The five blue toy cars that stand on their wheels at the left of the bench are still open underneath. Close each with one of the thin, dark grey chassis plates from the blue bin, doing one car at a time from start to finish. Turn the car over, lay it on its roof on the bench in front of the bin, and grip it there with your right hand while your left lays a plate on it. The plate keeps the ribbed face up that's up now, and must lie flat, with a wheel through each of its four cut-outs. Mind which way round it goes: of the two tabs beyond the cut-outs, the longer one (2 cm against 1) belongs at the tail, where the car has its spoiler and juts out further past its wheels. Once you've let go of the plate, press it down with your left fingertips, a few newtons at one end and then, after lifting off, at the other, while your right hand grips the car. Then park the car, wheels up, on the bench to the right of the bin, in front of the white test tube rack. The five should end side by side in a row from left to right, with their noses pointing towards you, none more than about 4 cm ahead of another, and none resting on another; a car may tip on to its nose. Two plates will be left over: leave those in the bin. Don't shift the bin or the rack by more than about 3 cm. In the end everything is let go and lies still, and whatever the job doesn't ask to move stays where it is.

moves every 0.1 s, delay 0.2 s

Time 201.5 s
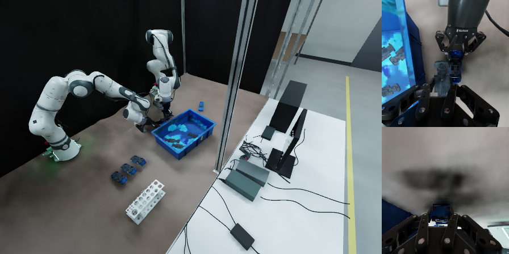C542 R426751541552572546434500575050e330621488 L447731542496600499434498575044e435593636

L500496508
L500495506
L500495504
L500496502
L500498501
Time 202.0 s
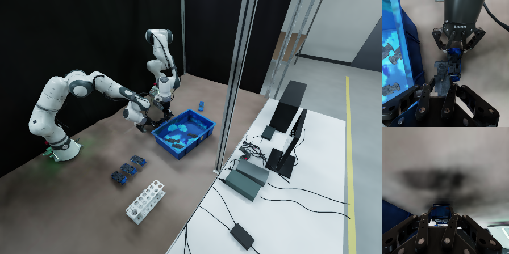C542 R426751541552572546434500575050e330621488 L448731543497600499435499576044e434592637

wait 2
L500502499
L500502498
L500502498
L500502498
L500502498
L500502498
L500502498
L500502498
L500502498
L500502498
L495502499
L490502499
L476505500
L464508501501500500490
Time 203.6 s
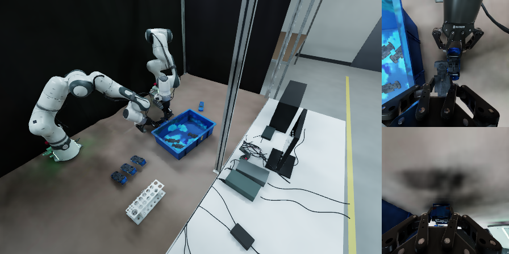C542 R426751541552572546434500575050e330621488 L447730544498600498434500575044e433591638

L459514503
L458519503501501499490
L470523503
L482526502
L492526501
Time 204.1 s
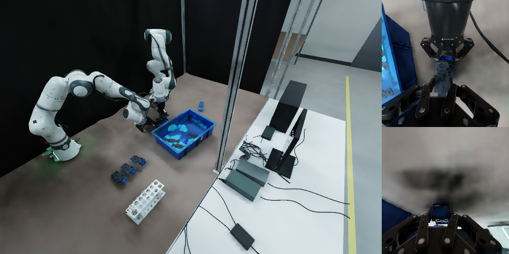C542 R426751541552572546434500575050e330621488 L436733545498600500434499575044e432592636

L498525500
L500521500
L501517500
L501511499
L500506499
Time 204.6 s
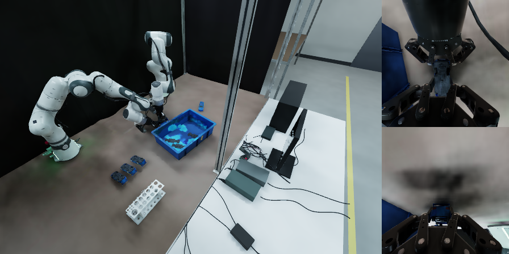C542 R426751541552572546434500575050e330621488 L432742545498600500434498575044e433595631

L500503498
L500501498
L500501498
L500501498
hold
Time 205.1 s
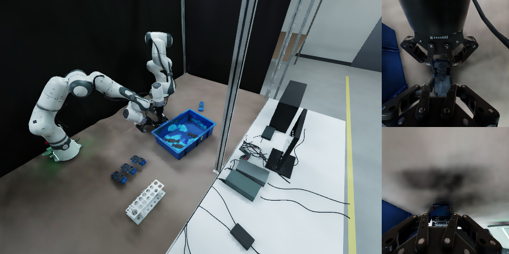C542 R426751541552572546434500575050e330621488 L433744545498600500434498575044e434596630

hold
hold
hold
L500502500
L500504499
